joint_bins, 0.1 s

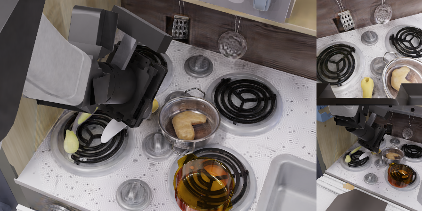R joints 11 113 51 16 19 21, 425 38 36, 70 -20 -69, -30 -95 -2, 36. Camera 1 -179 645, 57 24 -78, 39 -92 0

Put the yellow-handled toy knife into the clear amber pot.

128 130 128 129 128 128 125
